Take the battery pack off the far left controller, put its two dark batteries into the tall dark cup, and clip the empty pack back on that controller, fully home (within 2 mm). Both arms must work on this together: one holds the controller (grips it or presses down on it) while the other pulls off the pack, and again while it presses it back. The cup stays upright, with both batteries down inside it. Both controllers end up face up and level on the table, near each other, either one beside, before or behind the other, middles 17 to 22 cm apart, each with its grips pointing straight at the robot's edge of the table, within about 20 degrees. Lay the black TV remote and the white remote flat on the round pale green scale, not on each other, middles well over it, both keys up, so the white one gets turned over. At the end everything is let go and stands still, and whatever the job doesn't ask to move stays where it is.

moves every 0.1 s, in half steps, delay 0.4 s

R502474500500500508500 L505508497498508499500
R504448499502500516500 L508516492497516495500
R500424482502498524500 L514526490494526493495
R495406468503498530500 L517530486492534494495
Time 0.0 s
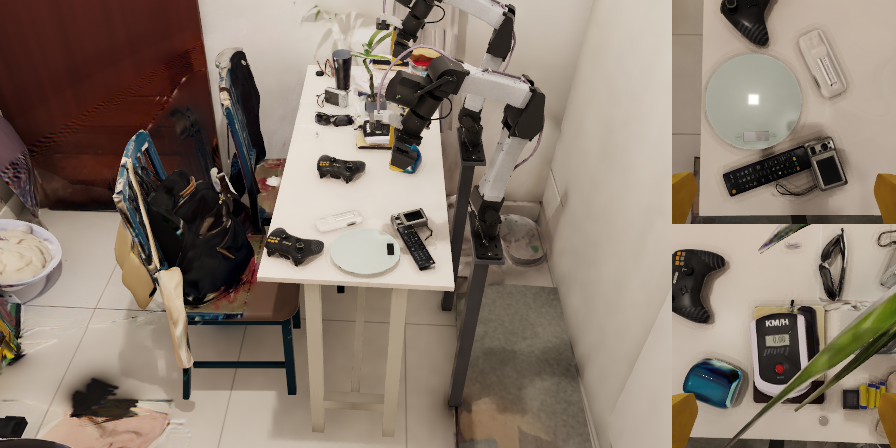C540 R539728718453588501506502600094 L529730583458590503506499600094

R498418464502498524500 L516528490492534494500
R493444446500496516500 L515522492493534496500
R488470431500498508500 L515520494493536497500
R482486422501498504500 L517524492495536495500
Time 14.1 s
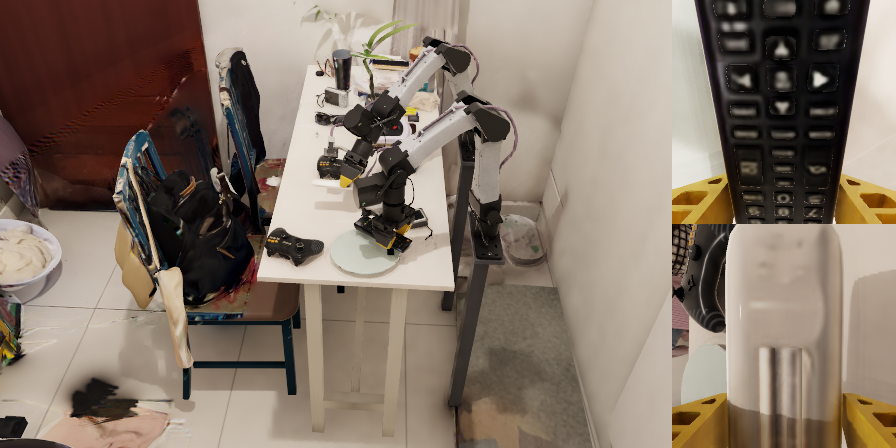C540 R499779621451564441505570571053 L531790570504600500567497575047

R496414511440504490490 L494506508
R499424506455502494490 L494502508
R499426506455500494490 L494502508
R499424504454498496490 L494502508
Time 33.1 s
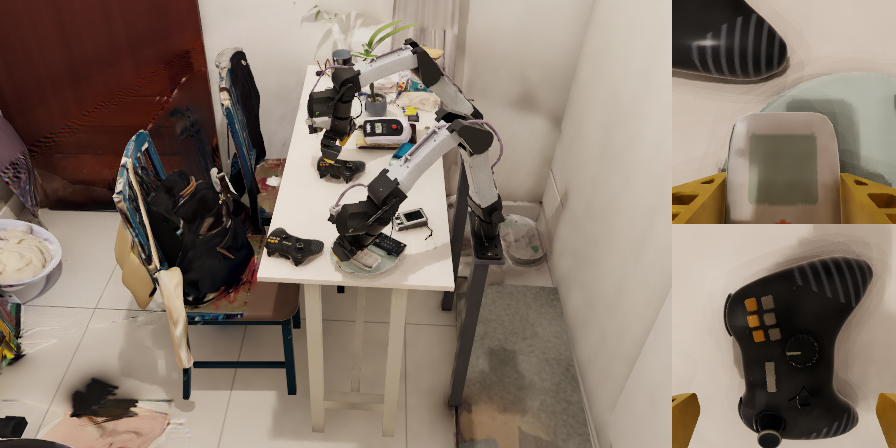C540 R495784666489599505535499594092 L501791563459585532564502577053

L509508502
L504504501
hold
hold
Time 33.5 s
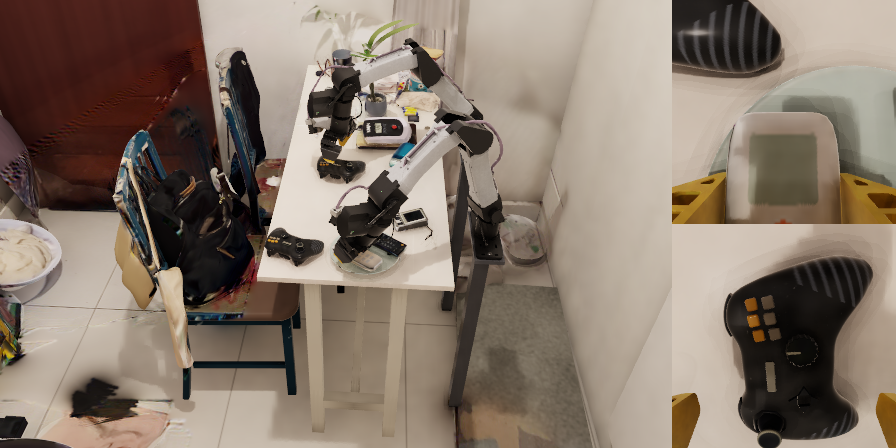C540 R495784666489599505535499594092 L503793564460586533564500577053

R500516500 L500502500
R500534502500498500500 L500504500
R502544501 L500504500502500500515
R500540502 L500504500502498500515
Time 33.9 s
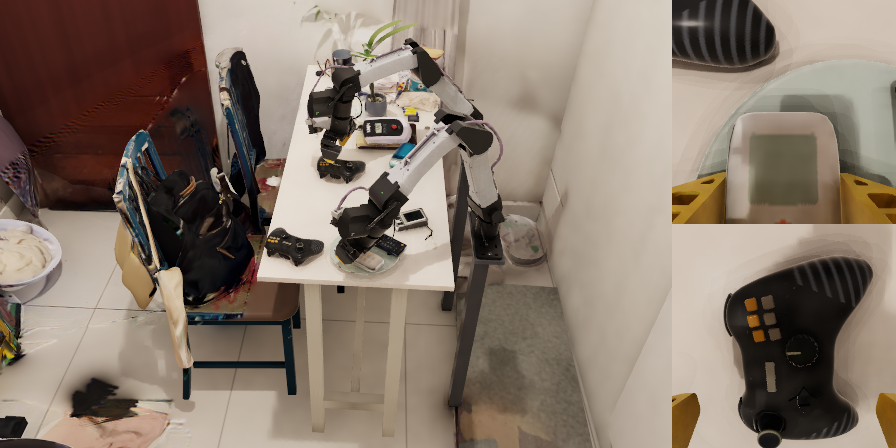C540 R495784666489599505535499594092 L503793564460586533564500577053

R498534500 L500504500500500500513
R500534500
R498534500
R500534502
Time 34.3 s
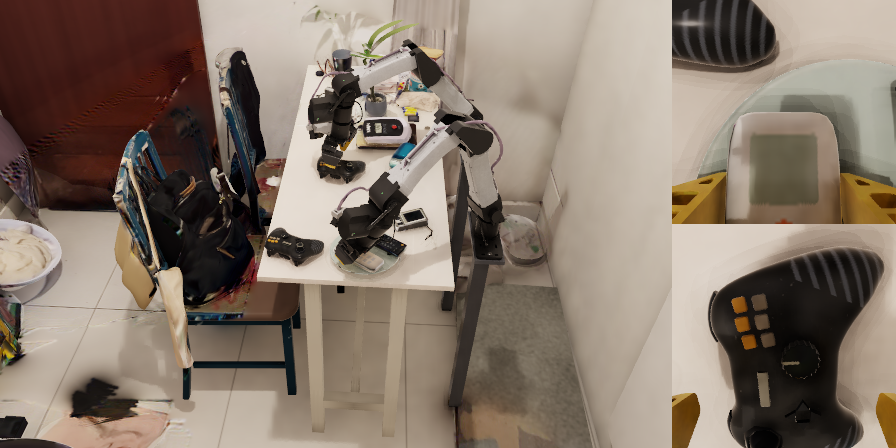C540 R496790667490599505534498594092 L503793564460586533564500577067

R498534500 L498478500497500505500
R500538502 L496456501495500512500
R498528500 L494430499492500518500
R500522502 L489404496488500526500
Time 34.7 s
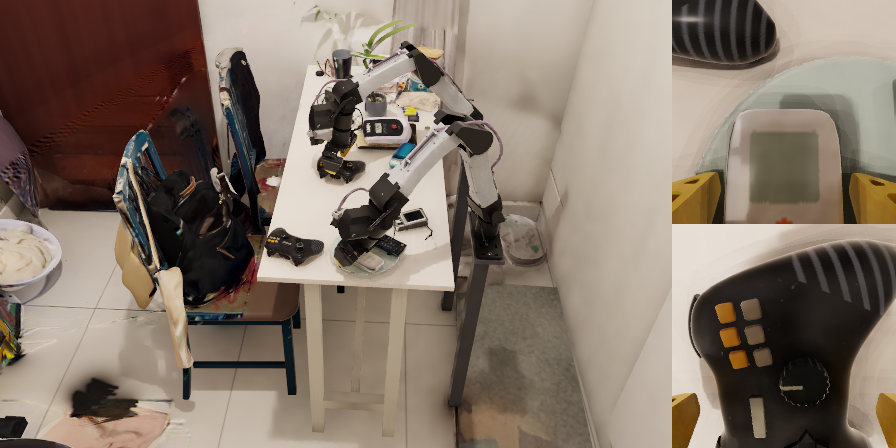C540 R496795667490599505534499594092 L503794564460586533564500577068

R498514500 L477390497486498528500
R498514500 L469390501485498524500
R498514500 L445420509488494511508
R498514500 L421440513492490500508
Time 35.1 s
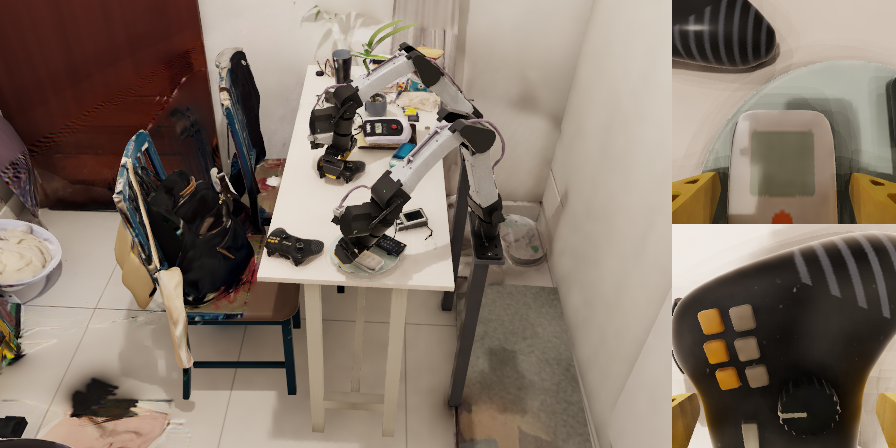C540 R496798667489599505534499594092 L503788564456584531564505577068

R500512502 L410460517494488493500
R500508502 L411488517496484484508
L413496514496482482508
L409492515496482484500
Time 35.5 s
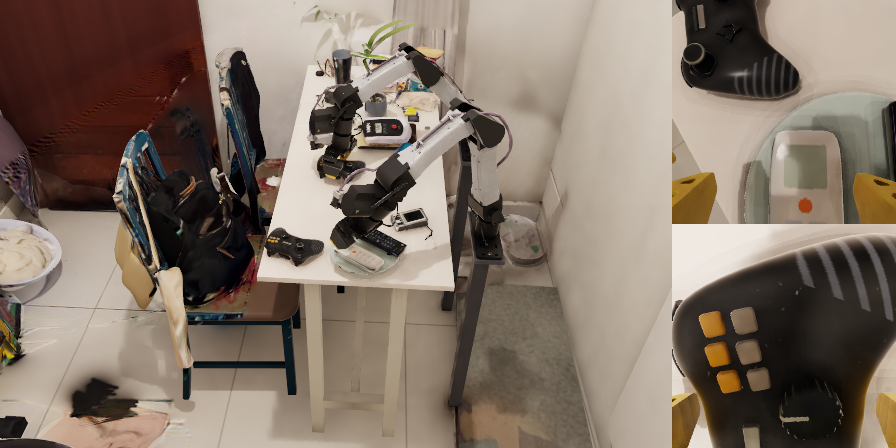C540 R496799666489599505534499594092 L496776564449582526563514576075

L413488514495484487507
L423486512495484489507
L435486511494486491500
L445484509494488493500
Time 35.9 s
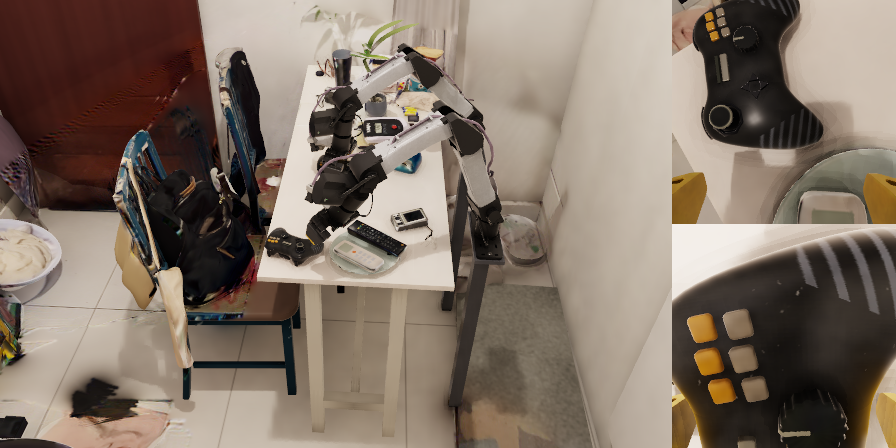C540 R496800666490599505534499594092 L483778568458587524561507579083

L452484507495490495500
L466484506496492499500
L473486506496492499500
L475484508496494499500
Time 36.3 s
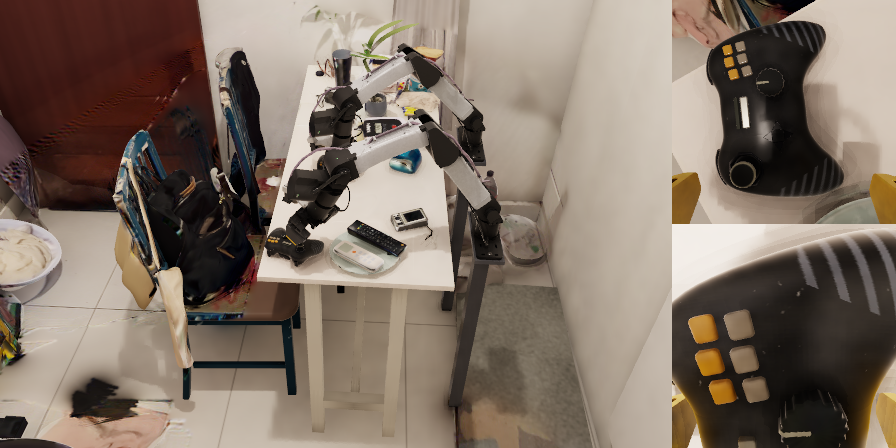C540 R496800666490599505534499594092 L473779570464591522557503582090

L471484509496496499500
L474488510496496499500
L474488510496496499500
L474488510496496499500
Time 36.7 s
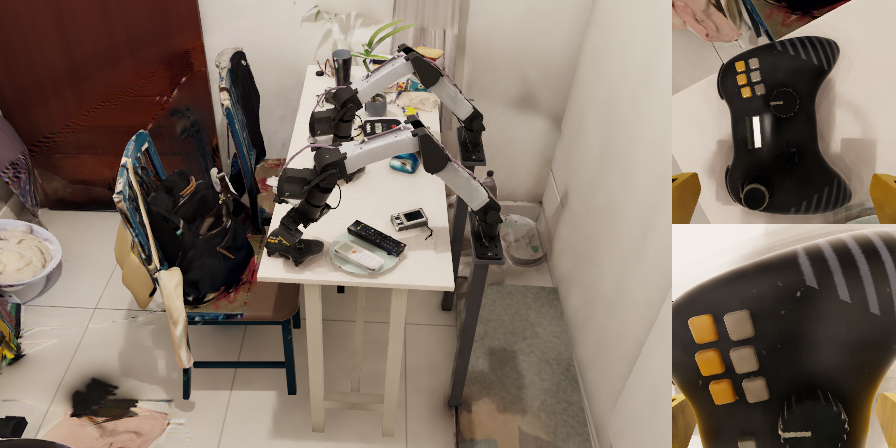C540 R496800666490599505534499594092 L469779570465591521554501584090

L478486509496496501500
L483486508494496501500
L492484508
L492484508
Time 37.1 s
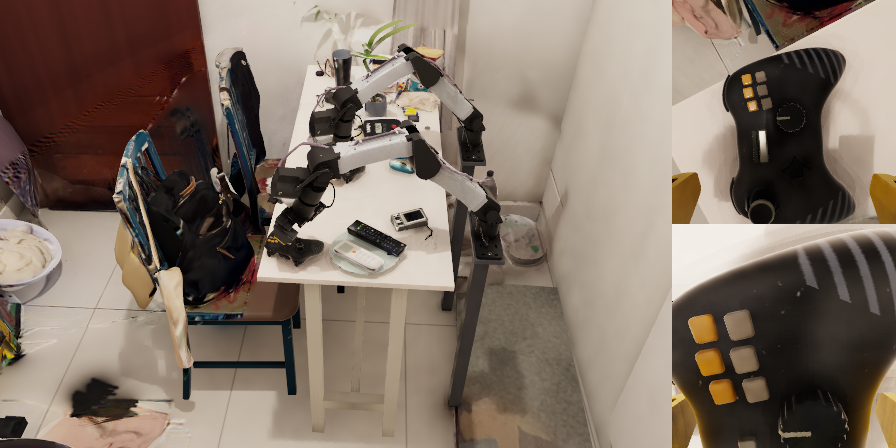C540 R496800666490599505534499594092 L466779571467592521554500584090

L492486508
L494486508
L493488506
L497494503
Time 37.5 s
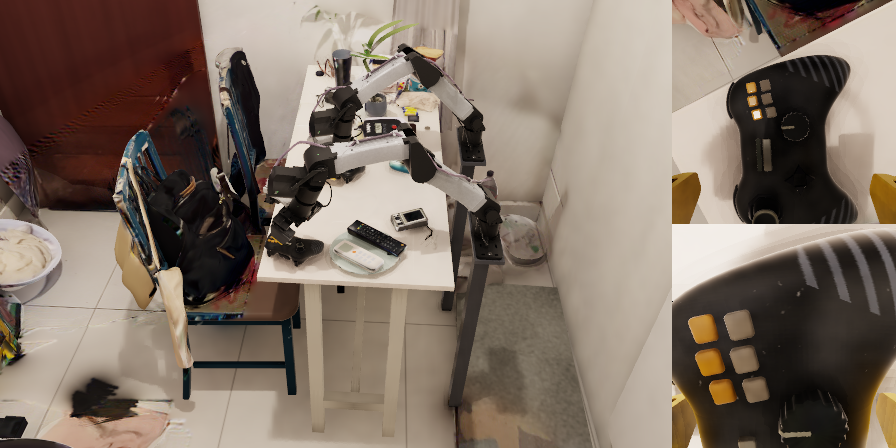C540 R496800666490599505534499594092 L465779571468592520553500585090

L498496499
hold
hold
hold
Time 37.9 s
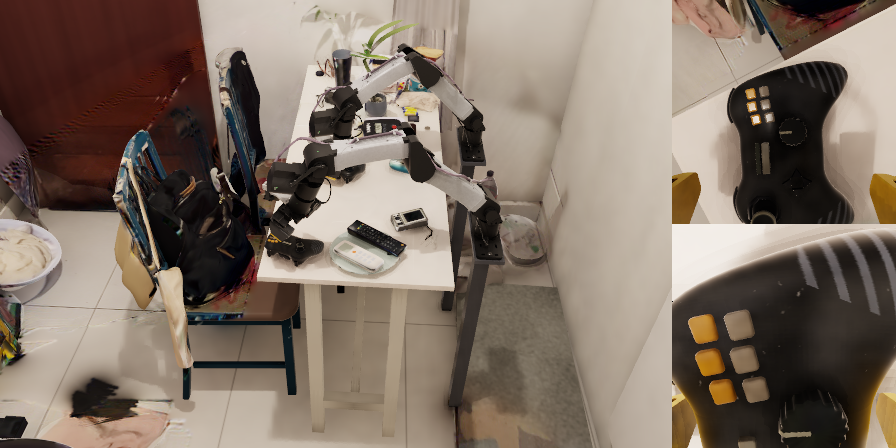C540 R496800666490599505534499594092 L464777572467592518552502585090

R500500500498498500460 L496520501501498498500
R500500500498498500460 L490540502503494493500
R504500499500498500474 L490554502503492493500
R504500499500498500478 L490554502501492496500
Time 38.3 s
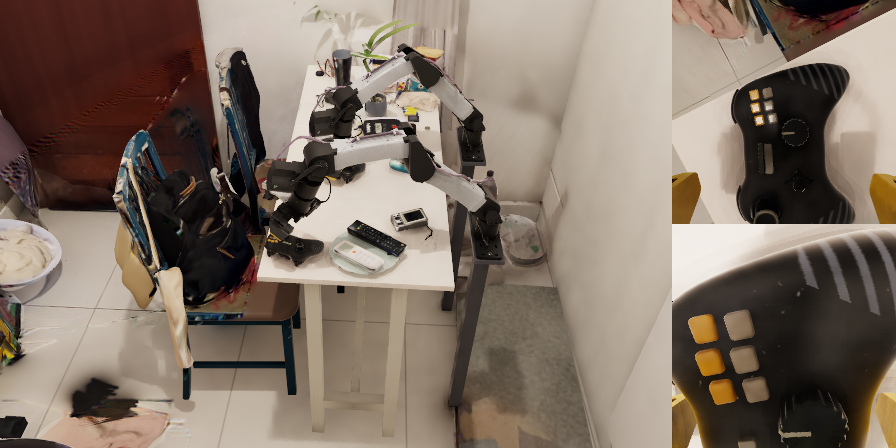C540 R496800666490599505534499594092 L464777572466593518552503585090

R504500499500498500478 L497544503
R504500501500498500478 L507546503
R502478501 L511548504
R502456501 L509544504
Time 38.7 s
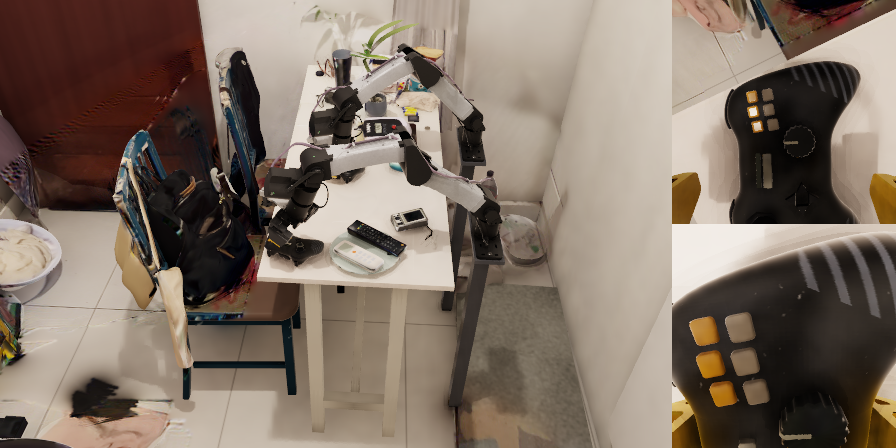C540 R496800666489599505533499594067 L461783572467593517549501587090

R502436501500508500490 L509540504
R496418499497520505490 L507536504
R481426496495536514490 L509526504
R481442496495548515490 L509514504
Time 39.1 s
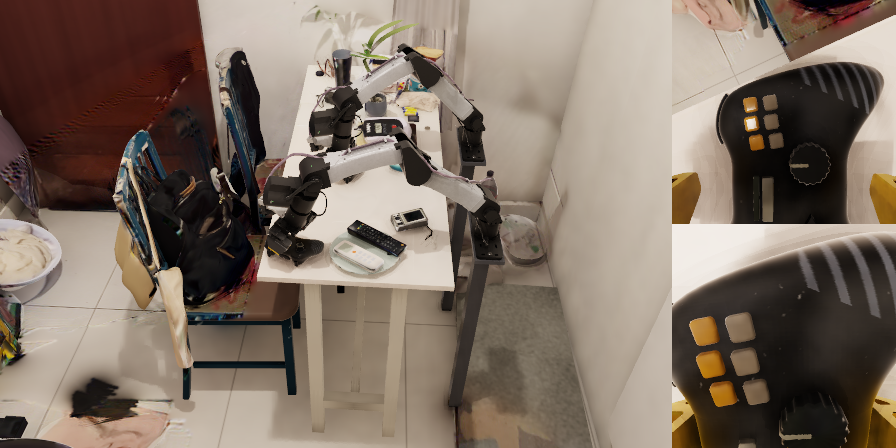C540 R497800667490599506533498594068 L461790572468593517548501588090

R488452501497556513490 L509510502
R490456502499560513490 L507506503
R488456503499562515490 L507506503
R488460503501562514490 L507506503
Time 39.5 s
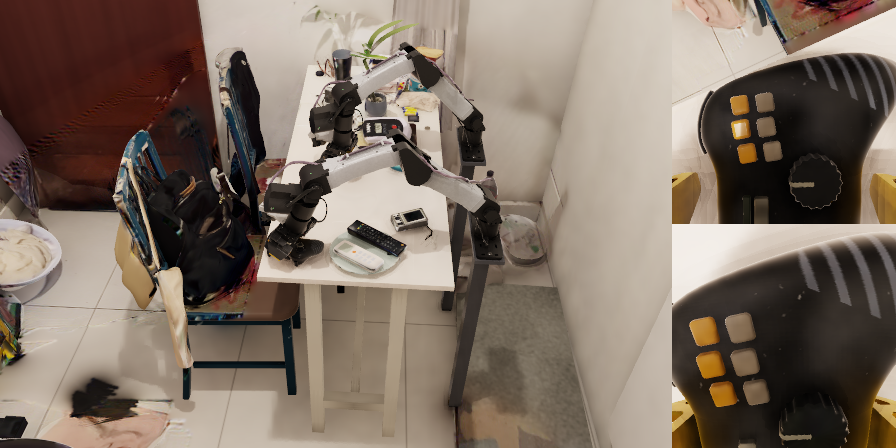C540 R498795667495600507543496590068 L462794572468593517548501588090

R488460503501564512490 L505504503
R488462503501564512490 L502498501
R488468501503562512490 L500494502
R491474504503562512490 L500492500
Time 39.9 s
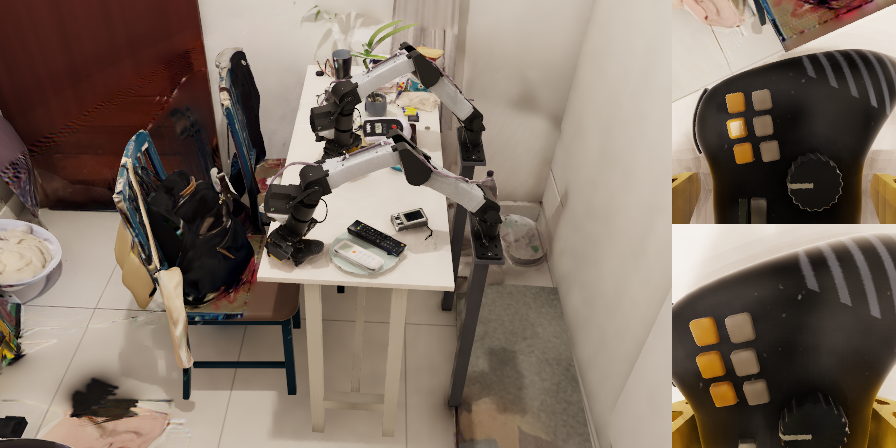C540 R500794668497600509566495575068 L462795572469594517548500588090

R493476504503562512490 L498490500
R493474504502562510490 L498488500
R495474505504564509490 L498488500
R491474504503564512490 L498488500
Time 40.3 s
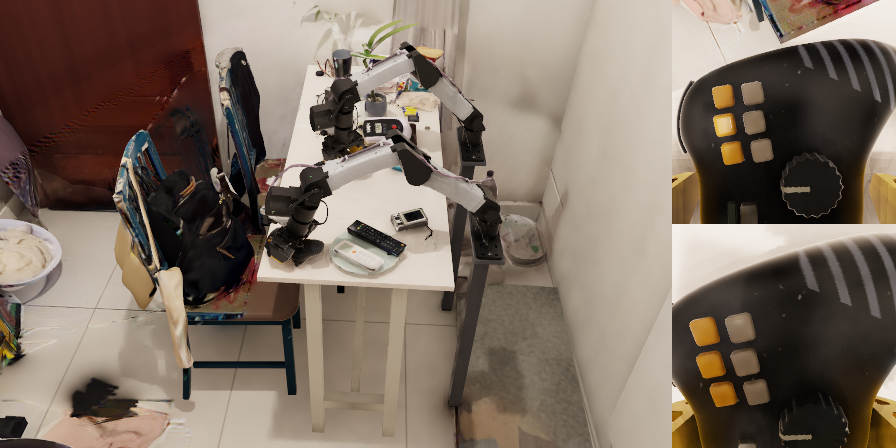C540 R500793669499599511584495553068 L463797572470594517548499588090

R491476504503562512490 L498488500
R491478504502560510490 L498488500
R491496504502546510490 L498490500
R488508503502532510490 L498492500
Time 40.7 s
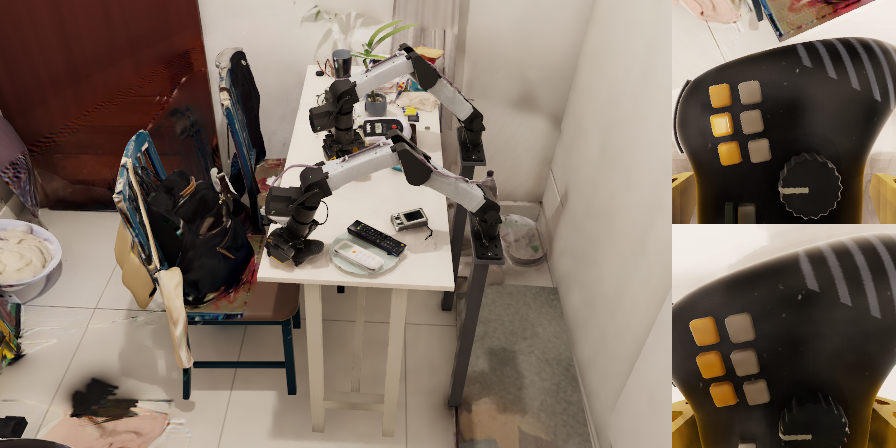C540 R501793670502599513596494527068 L463797572470594517548499588090

R493516504502520508490 L500496500
R499520506503514503490
R501518506504510501490
R499512504502508501490
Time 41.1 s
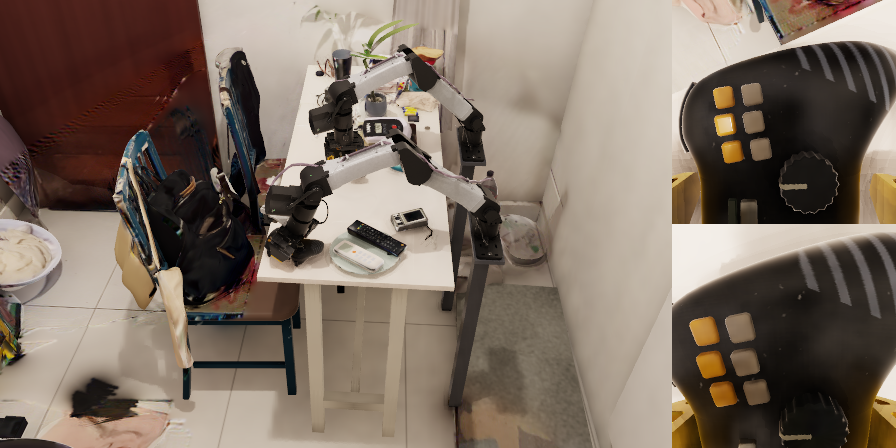C540 R501794670503599513600496505067 L462795572469594517548500588090

R495510505503506503490
R497502505503504503490
R497504505
R497510505
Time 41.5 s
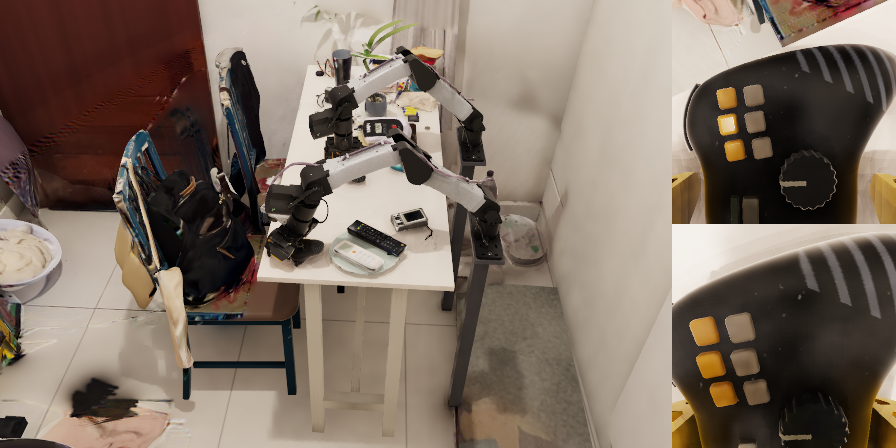C540 R501799670504599513600496501067 L462795572469594517548500588090

R497514505
R497512507503504503490
R497510507505506503490
R497510507505506503490
R497510507505506503490
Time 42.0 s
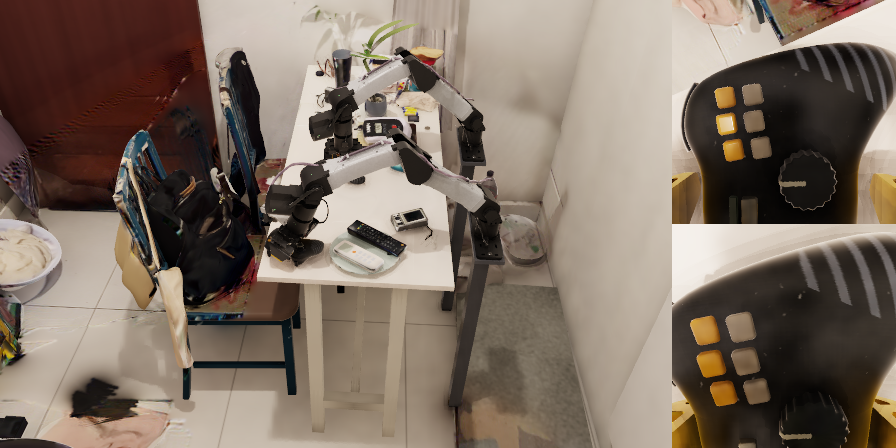C540 R501800670504599512600496502068 L463795572469594517548500588090

R497510507505506503490
R497510507505506503490
R497510507505506503490
R497510507505506503490
R497510507505506503526 L500500500500500500460
R497510507504506501526 L500500500500500500460
R500506508504506501518 L500500500500500500477
R501500506 L500500500500500500479
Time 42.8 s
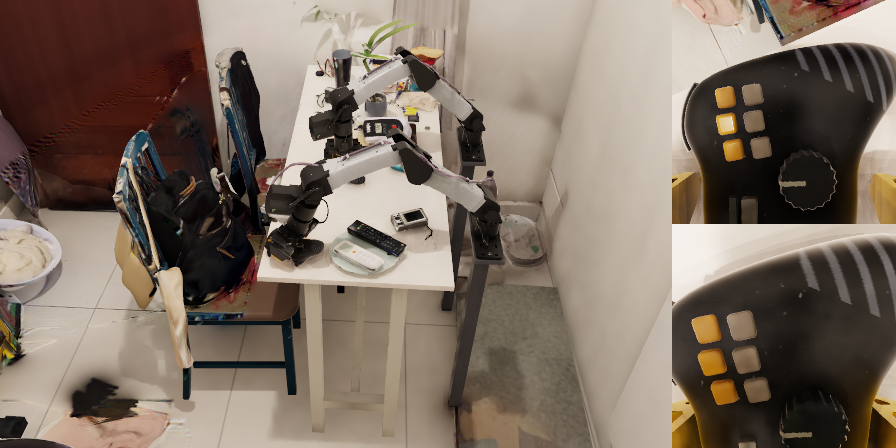C540 R501800670503599512600497502067 L463795572469594517548500588090

R501498504 L500500500500500500479
R499496502 L500500500500500500479
R500496500
hold
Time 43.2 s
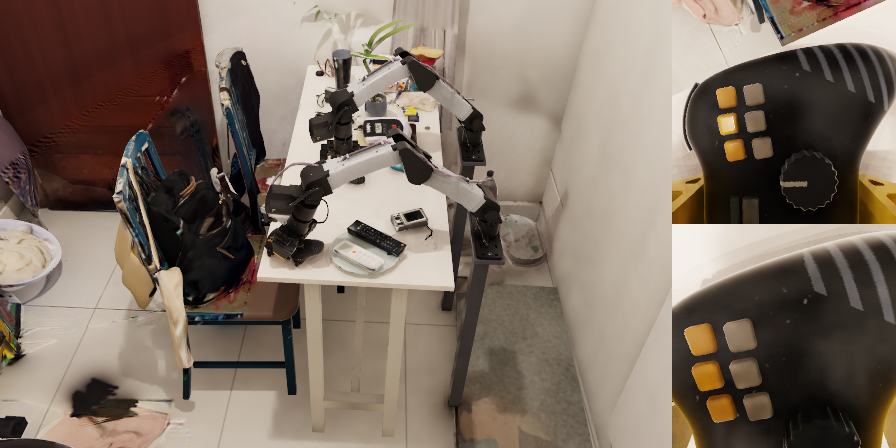C540 R501802670503599514600497499092 L463795572469594517548500588067

R496472499497498507500
R493450497495498512500
R489418496492498520500 L498474499499500504490
R484386493490498527500 L496450499498500511490
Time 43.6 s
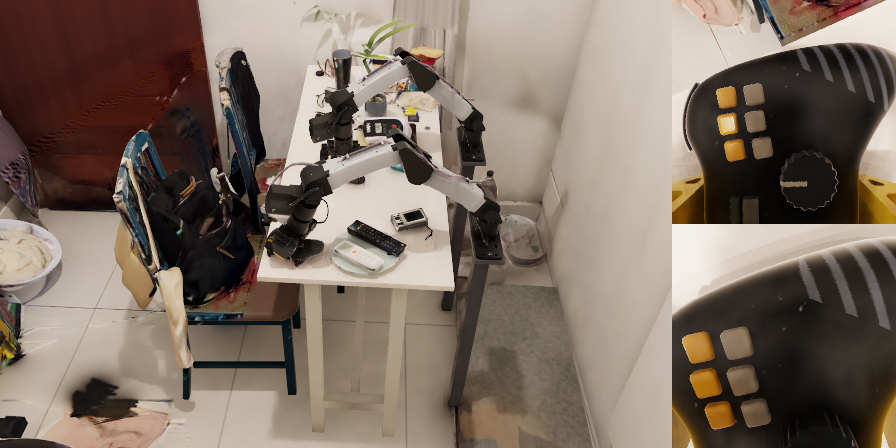C540 R501802671502599514600498499092 L463795572469594517548500588067

R479364489486498536500 L494416499498500517490
R479362489484498539500 L489384498495500524490
R490390484480492538481 L485370497494500528490
R501418479475488535481 L487372499496500528490
R512446481479486523491 L491406498499500521490
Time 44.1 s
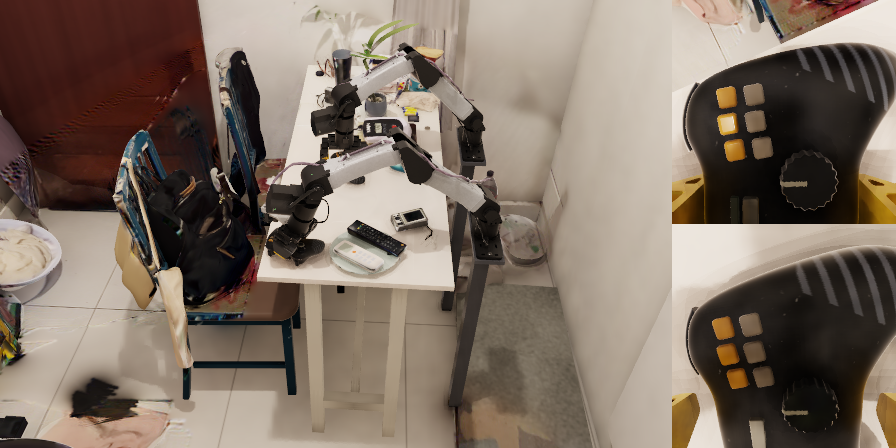C540 R499792670494599511600506499092 L463793572469593517548501588067

R518454473477482524484 L497426507509490510490
R517454467472478529484 L506434515522482505490
R522448464469474534484 L507438523533474500490
R524442462467472536491 L503430530540470503490
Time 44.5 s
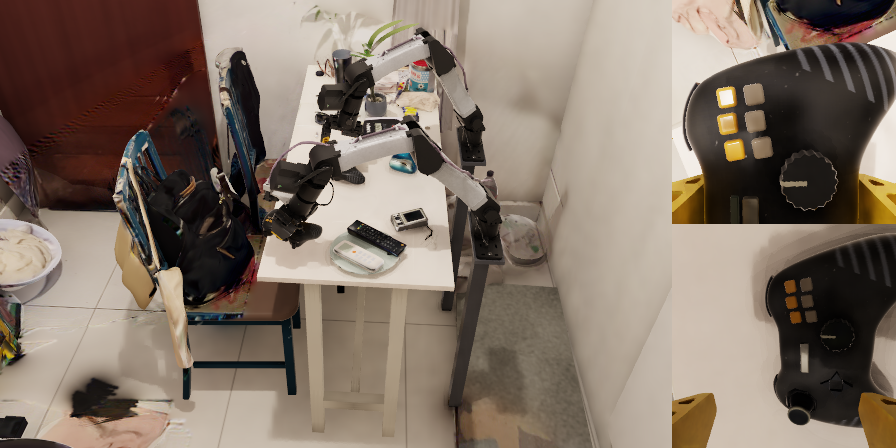C540 R497780668475597502597525499074 L462776572457589514548509587067

R524442462469470536494 L505430532543468500490
R526448461471468536500 L503432532545466500490
R526450461473468535500 L505434530547464497490
R528450461476468537500 L505434530547464497490
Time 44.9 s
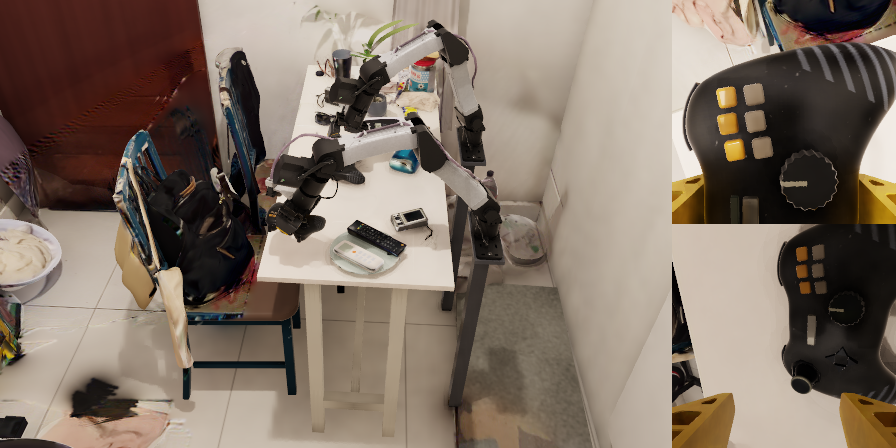C540 R499776665458590487591542501050 L465774574460590519538497592067

R528450461476466538500 L509436531546464493490
R528450463478466538500 L512440532547466491490
R528452463480464538500 L514446534547466489490
R528452461481464540500 L514450534548466487490
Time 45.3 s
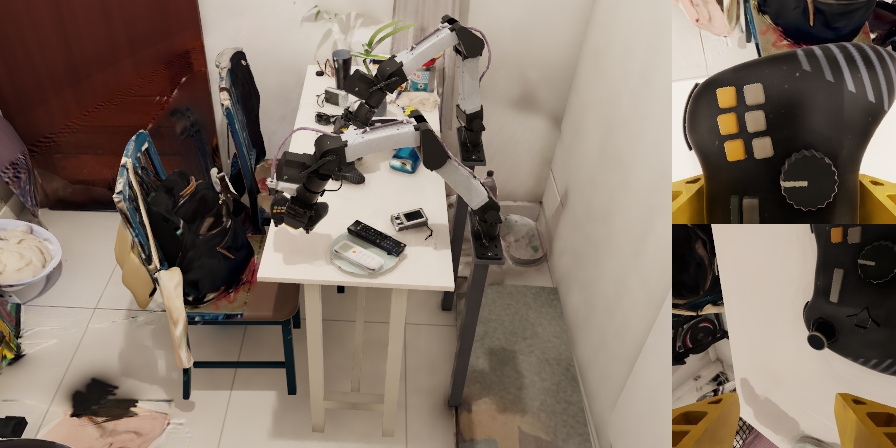C540 R501772660444577470580560503048 L468770579462588529521478595067

R530452460483464541500 L518454533547466483490
R532452462485464542500 L520458532549468480490
R533452464486466544500 L520460532548468478490
R533452464488466544500 L522460532548468478490
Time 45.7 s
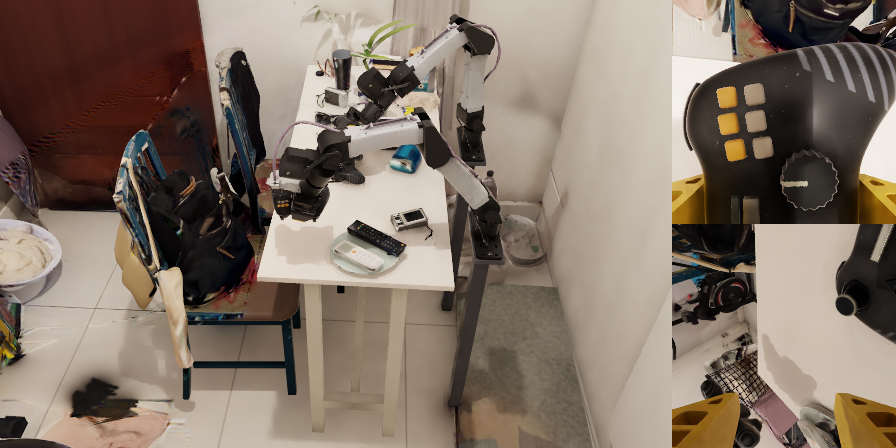C540 R503767656433559455565576504048 L470766584462584539502459591067

R533456464490466544500 L521458530548468476490
R533456464490466545500 L521456530548468476490
R533460464492466545500 L519456530547468474490
R534474463496466542500 L521456530547470474490
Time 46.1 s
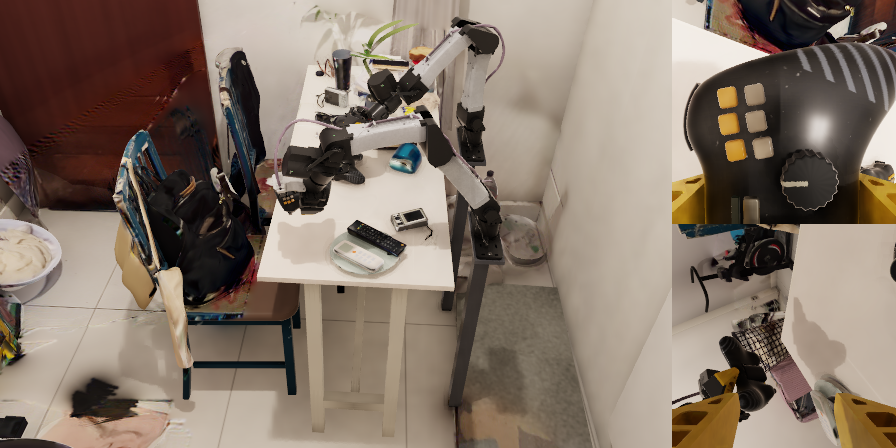C540 R505763652428539442545589503048 L473764589466580549482444581067

R532484462499468539500 L521456530547470472490
R532486462499468541500 L521456530546470471490
R532484462499470541500 L521456530546472471490
R534488461501470541500 L521458530548472468490
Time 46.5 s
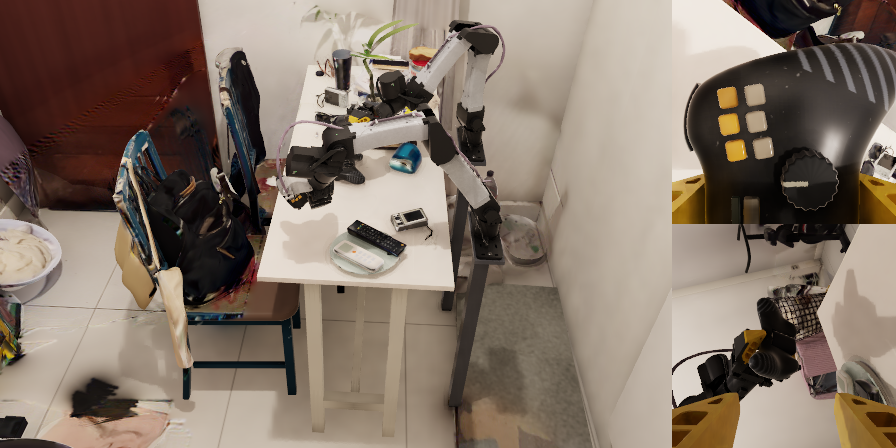C540 R507755648428514432520598500048 L476761593469576557462435565067

R533492466504474534500 L522458532548474468490
R531494468504476528500 L522456532548474466490
R527496473505480519500 L522454532548474466490
R524498478505484511500 L522452534545474465490
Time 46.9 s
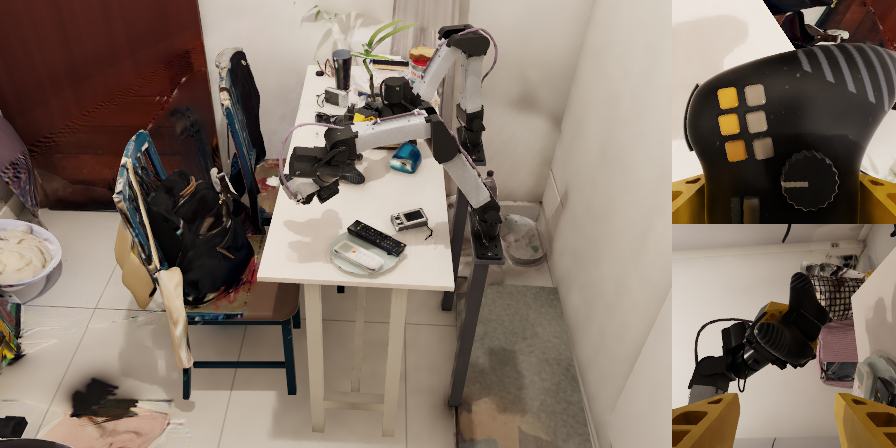C540 R509751645435495425497600497048 L479758597471570565443433547067

R520498481506488509500 L522452534547476464490
R519494483504490509500 L522454532547476464490
R517494484504490509500 L522456532547478462490
R517494486504490507500 L520454532546478460490
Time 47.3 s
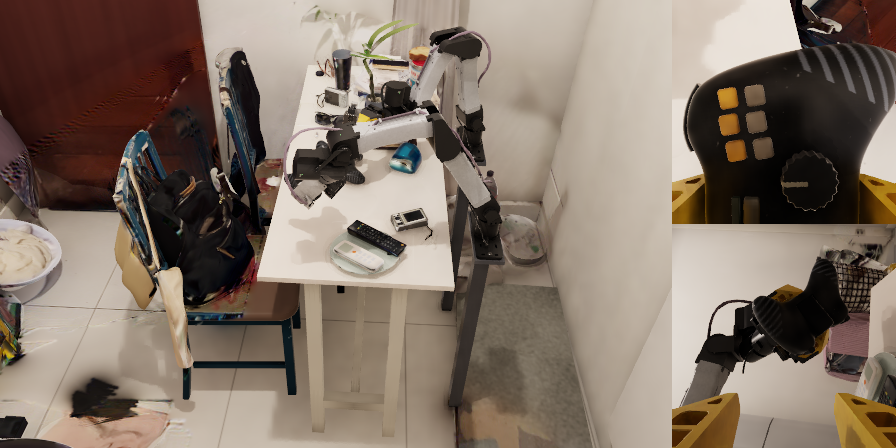C540 R510751643440490421489599496048 L483756601474563573426439527067

R514494489504492507500 L518454535545480463490
R510494491501496506500 L520454534543482463490
R505494497 L516456531537488473490
R502496500 L511458528534490478490
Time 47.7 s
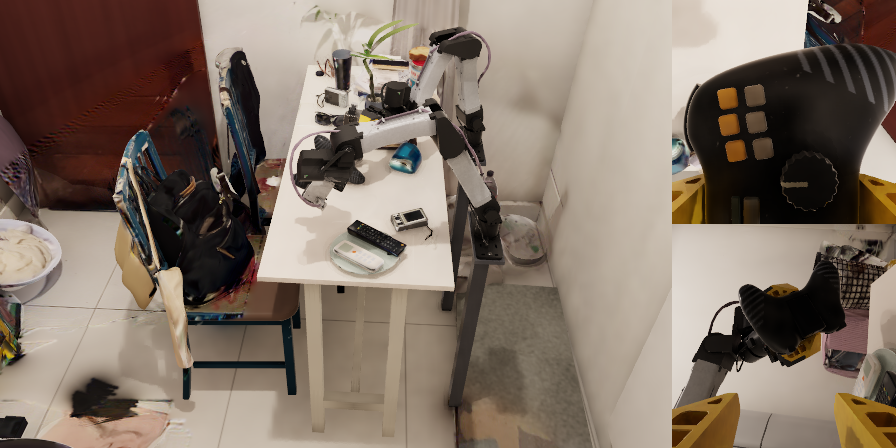C540 R512751641442490419488599497048 L486754604476556579413452507067

L510460526532490480490
L512462526532490480490
L512462524531492482490
L510460524529494483490
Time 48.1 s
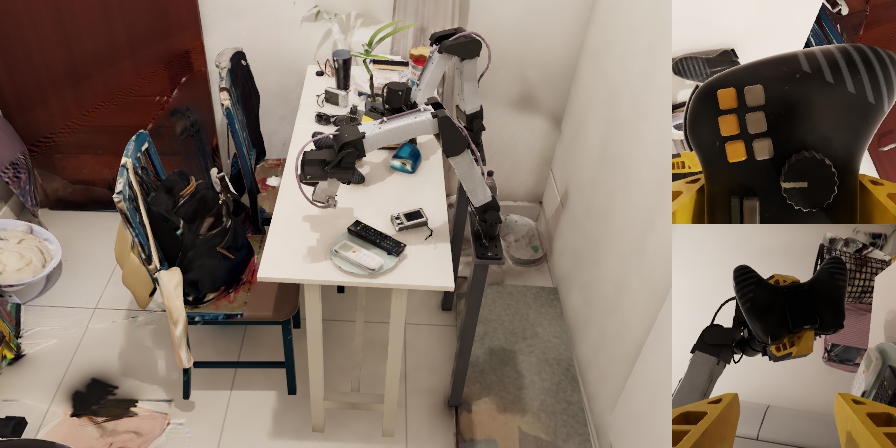C540 R513751640444490418485599498048 L488752607478550584406467494067

L507462523529494485490
L507464519524496490490
L506466515521498493490
L503468512518500498490
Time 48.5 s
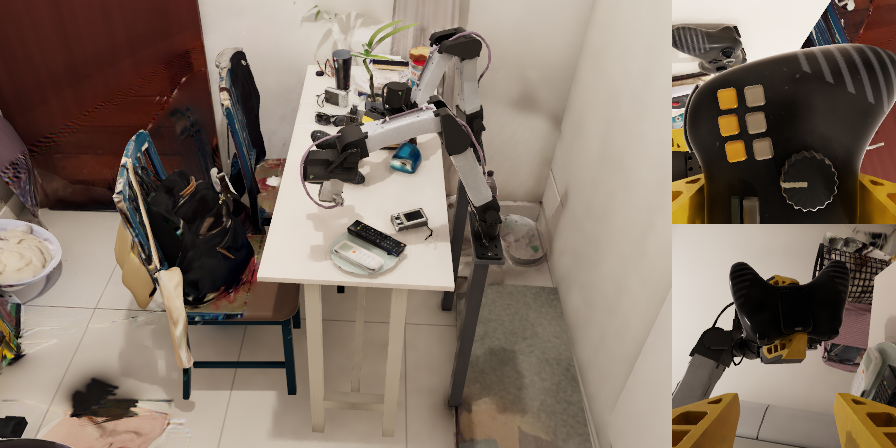C540 R513751640444490418485599498048 L490751609478545586403478487067

L503470512516502500490
L503470512517502502490
L503470512515502503490
L502474510513502503490
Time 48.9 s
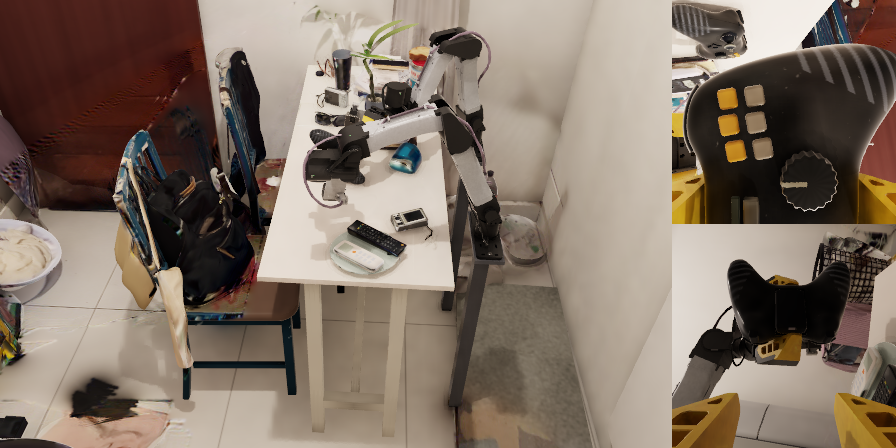C540 R513751640444490418485599498048 L490750610478543587403484483067

L501480506511502502490
L501486504507502503490
L499492502
L496496501
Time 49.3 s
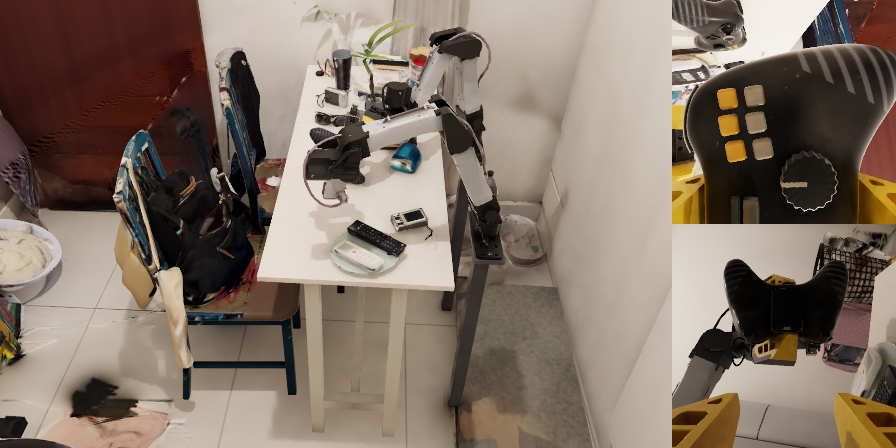C540 R513751640444490418485599498048 L490748610478540589403484483067

L496498499
L496498499
hold
L496498499
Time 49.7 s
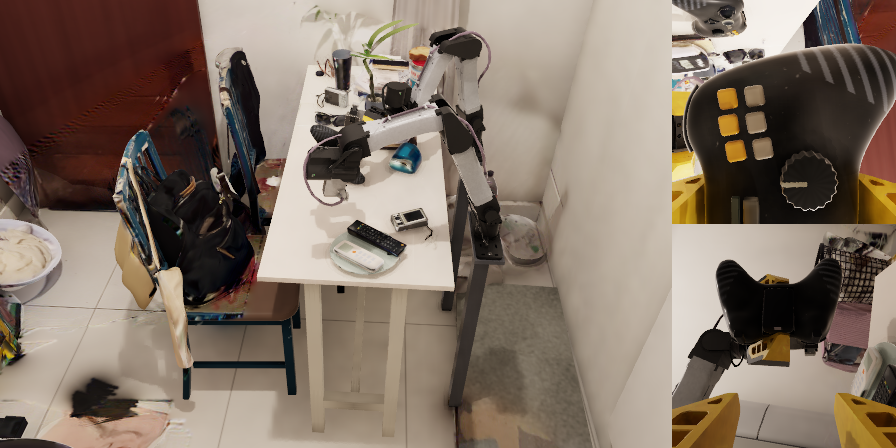C540 R513751640444490418485599498048 L491747611478536591403485483067

hold
hold
L500504500
L500504500
L500504500
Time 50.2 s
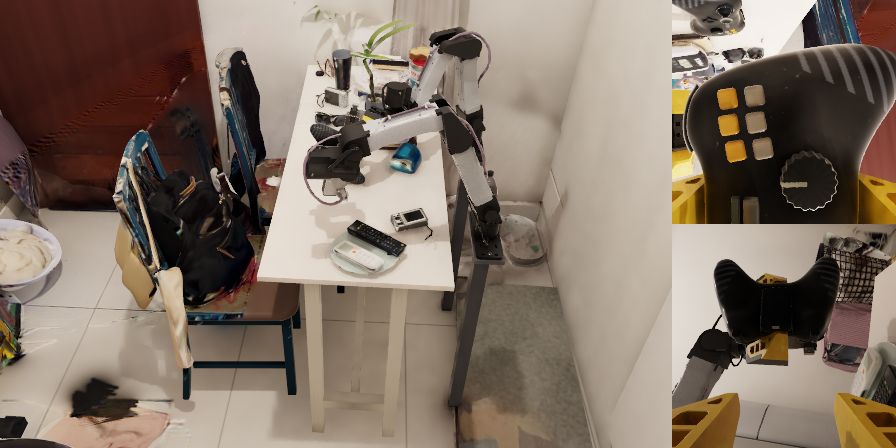C540 R513751640444490418485599498048 L491746611478536591403484483067

L500504498
L500504498
L500504498
L500504498
L500504498
R490494484500498500500 L500504498
R478488468500496502500 L500504498
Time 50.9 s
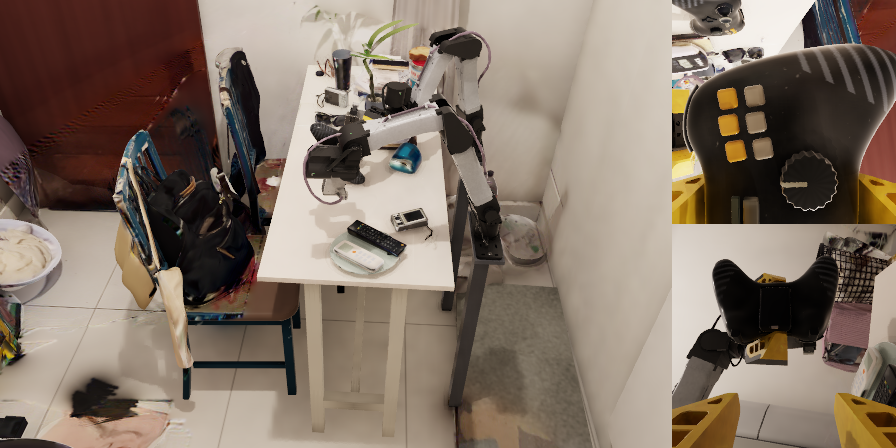C540 R513751640444490418485599497048 L491746611478536591403483483067

R464480451 L500504498
R455478439501494504500 L500504498
R462494453 L500504498
R464500459 L500504498
R464500461
R462500460504500501500
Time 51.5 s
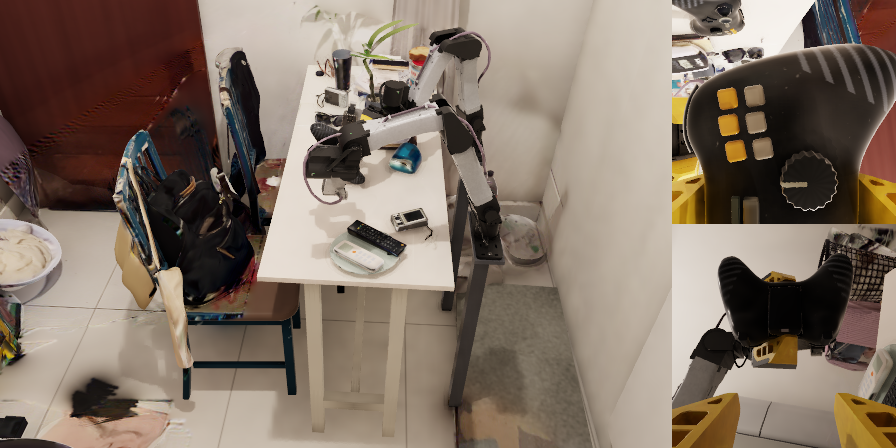C540 R510747635447488416484599496048 L491746611478536591403483483067

R465502465
R468502470
R473504472
R475506473
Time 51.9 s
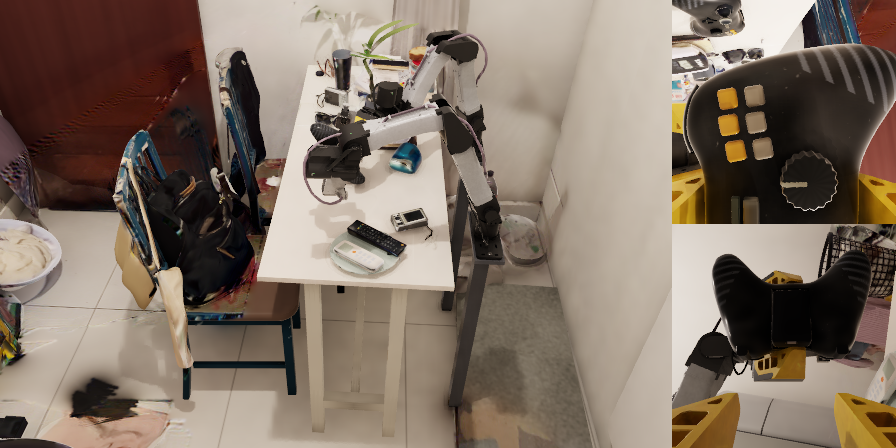C540 R506746630448488415484599496048 L491746611478537590403483483067

R475506473
R473508473502502501500
R474506475
R479510480
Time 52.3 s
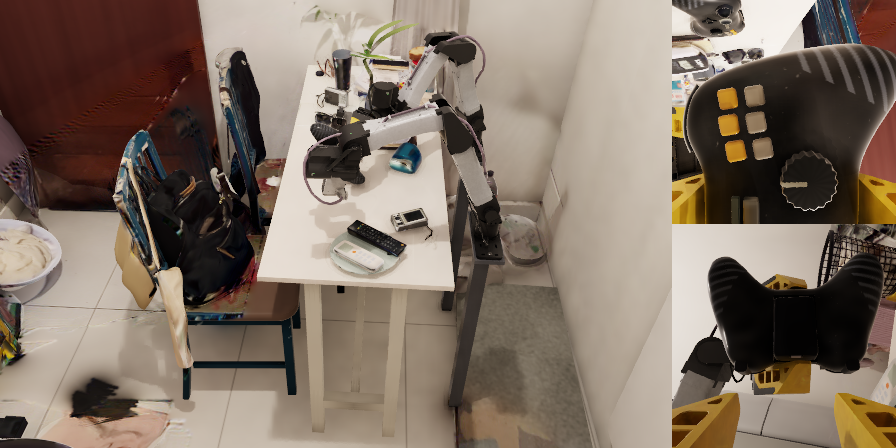C540 R504744627449488415484599496048 L491746611478537590403483483067

R482510484
R484510485
R485510487
R485512487
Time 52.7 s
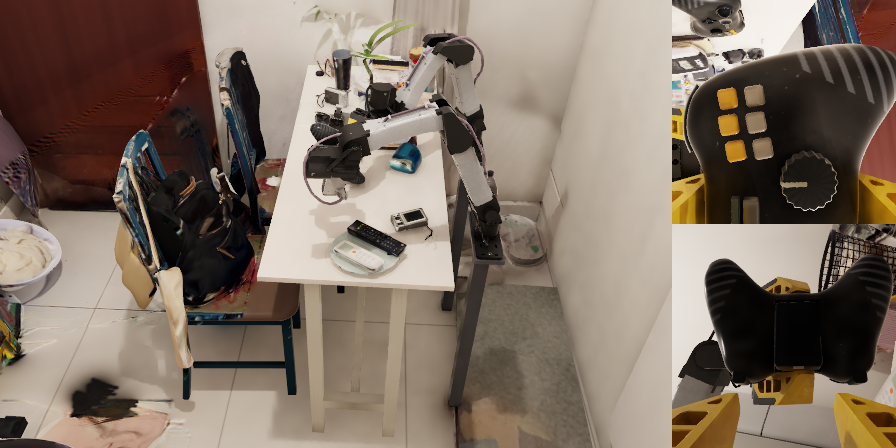C540 R502744625449488415484599496048 L491746611478537590403483483067

R485512487
R487510489
R492506494
R496500499
hold
